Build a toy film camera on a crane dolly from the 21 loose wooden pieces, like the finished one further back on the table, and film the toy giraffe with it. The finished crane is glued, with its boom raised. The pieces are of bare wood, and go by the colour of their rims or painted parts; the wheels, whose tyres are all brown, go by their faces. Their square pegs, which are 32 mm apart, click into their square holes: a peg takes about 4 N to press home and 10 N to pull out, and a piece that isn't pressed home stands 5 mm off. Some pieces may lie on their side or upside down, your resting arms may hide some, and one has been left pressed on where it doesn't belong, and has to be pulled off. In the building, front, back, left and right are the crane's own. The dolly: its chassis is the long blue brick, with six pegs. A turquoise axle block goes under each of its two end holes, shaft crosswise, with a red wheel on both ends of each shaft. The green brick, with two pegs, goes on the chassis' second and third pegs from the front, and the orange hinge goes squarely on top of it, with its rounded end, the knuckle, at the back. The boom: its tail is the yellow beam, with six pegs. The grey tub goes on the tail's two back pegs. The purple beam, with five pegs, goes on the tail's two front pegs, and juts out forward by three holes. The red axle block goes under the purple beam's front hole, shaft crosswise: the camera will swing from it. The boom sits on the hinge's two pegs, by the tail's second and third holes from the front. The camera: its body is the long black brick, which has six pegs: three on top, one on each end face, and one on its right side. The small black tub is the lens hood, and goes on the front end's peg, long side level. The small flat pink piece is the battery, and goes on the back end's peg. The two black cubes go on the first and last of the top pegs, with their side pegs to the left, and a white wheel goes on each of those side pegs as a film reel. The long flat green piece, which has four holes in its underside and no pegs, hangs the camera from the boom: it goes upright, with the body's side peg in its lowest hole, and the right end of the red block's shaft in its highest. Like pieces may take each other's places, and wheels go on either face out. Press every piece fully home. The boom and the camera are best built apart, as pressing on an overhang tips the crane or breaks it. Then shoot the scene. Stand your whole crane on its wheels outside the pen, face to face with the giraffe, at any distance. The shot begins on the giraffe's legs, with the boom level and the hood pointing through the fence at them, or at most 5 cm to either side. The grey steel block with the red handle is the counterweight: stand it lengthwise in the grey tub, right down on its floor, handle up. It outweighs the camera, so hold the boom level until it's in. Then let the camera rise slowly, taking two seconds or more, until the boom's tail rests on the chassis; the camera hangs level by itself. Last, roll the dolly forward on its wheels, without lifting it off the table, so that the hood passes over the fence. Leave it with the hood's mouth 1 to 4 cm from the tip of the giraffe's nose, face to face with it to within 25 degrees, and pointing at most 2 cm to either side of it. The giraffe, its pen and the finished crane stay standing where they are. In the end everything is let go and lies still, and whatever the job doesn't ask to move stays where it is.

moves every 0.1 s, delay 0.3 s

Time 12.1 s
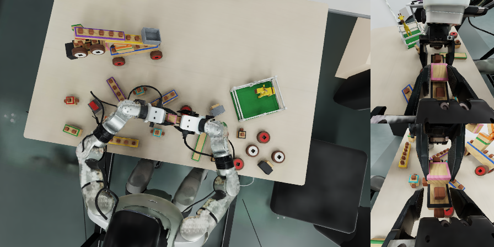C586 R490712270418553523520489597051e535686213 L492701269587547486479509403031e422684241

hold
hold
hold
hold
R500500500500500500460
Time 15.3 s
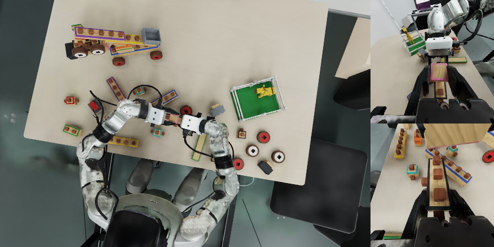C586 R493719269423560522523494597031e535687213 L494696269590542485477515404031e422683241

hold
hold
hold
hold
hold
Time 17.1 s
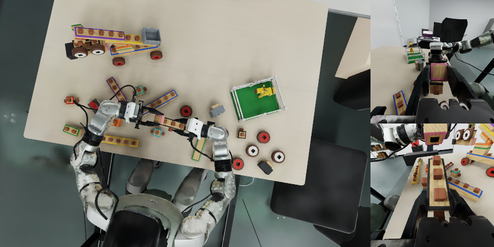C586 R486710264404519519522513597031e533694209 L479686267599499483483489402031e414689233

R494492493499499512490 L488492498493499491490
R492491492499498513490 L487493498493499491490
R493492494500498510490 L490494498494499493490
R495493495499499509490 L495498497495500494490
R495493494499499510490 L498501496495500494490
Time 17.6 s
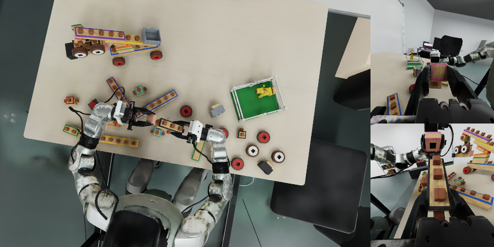C586 R484705261402499518518520596031e532697206 L473682267597481487484480403031e412692230

R494492493499499511490 L500503495495499494490
R493491492499498512490 L501504495496499494490
R494493494500498508490 L501502496498499496490
R496496495500498505490 L500501498
R497499496
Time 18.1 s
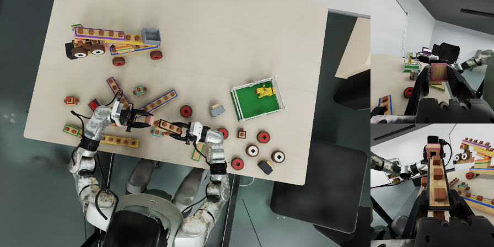C586 R483703260403486519515524596031e530699205 L473682266595472490482474405031e411694228

R497499496 L499501499
R497500497 L499501499
R497500497 L499501499
R498499497
hold
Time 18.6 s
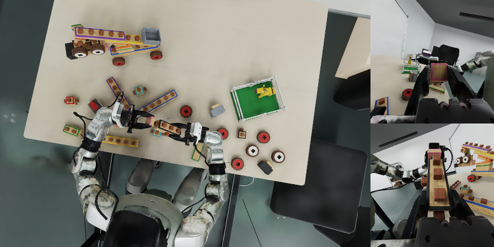C586 R482702259403483518514525596031e529700205 L473683266595470490482474405031e412695227

hold
hold
hold
hold
L501502498500499501490
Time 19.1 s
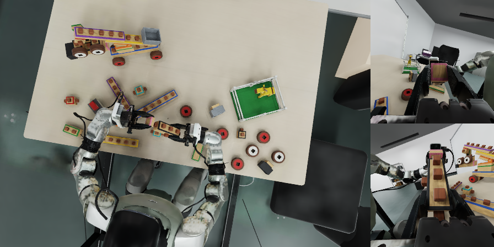C586 R482701259403482518513525596031e529701205 L473683265595470491482474405031e411695227

L503503497500498501490
L504503497
L505502498
L505503498
L505505498
L504505498
L503504498
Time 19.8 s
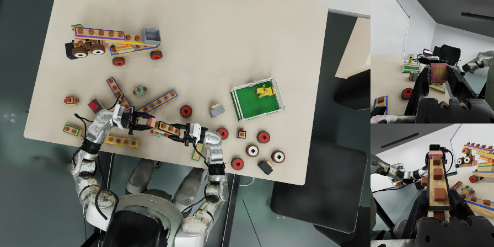C586 R482701259403482517513525596031e529701205 L474683265595470493484474405031e411696226

L502503499
L502502499
L502502499
L502502499
L501502499
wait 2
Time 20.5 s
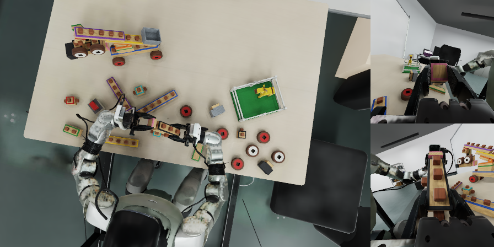C586 R482702259403482518513525596031e529701205 L475684264595470493484474405031e412697226

hold
R499498501 L504505498
R498496501502500501490 L507509496499501501490
R497492501503499502490 L508513495498503503490
R495489501504499502490 L509516494496504504490
R495489501504499503490 L508516494496504505490
R495489501504499503490 L506514494497501504490
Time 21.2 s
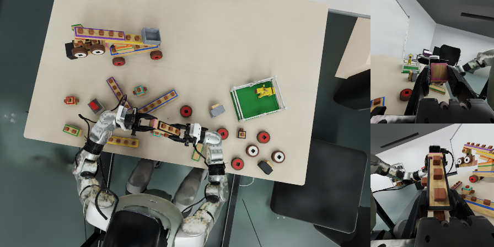C586 R482702258403482517513525596031e529701204 L476685264595470492484474405031e412697225

R494488501504499503490 L505513494497499504490
R494488501505498503490 L505512495497500504490
R494488501505499502490 L504511496497503504490
R495490502504499502490 L502507497498503503490
R496492501503499501490 L501505498498502502490
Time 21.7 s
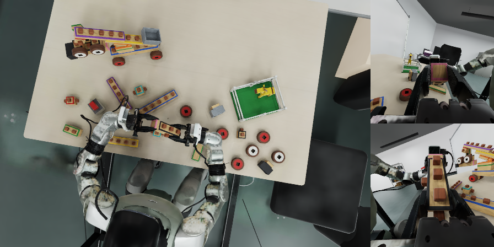C586 R482702258403482518513526596031e529701204 L477686263595470493485474405031e412698225

R497495501502499501490 L500503499498501501490
R497497501501500500490 L499501500499501500490
R498499501 L498499500499500500490
R499500501500500500490 L497498501
Re503496502 L498498500
Re503496502
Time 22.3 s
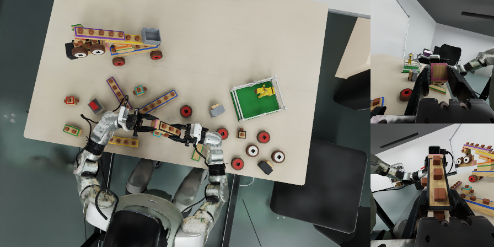C586 R482702258403482518513525596031e530701204 L477686264595470493484474405031e412698225

hold
hold
hold
hold
R500500501501500499520
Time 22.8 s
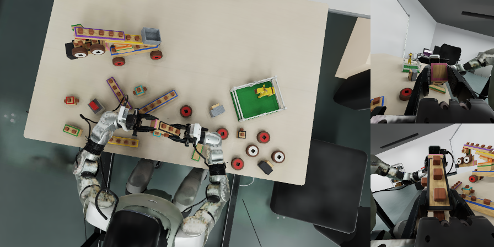C586 R482702258403482518513526596031e530700205 L477686263595471492485474405031e412698225

R500500500501500499520
R500500500500500500518
hold
hold
hold
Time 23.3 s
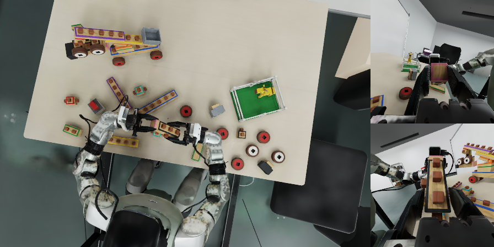C586 R482701259403482518513524596050e530700205 L476686263596472492484473405031e412698225

hold
R513503497
R526504495499501500500
R537496494497508499500
R539486495496514499500
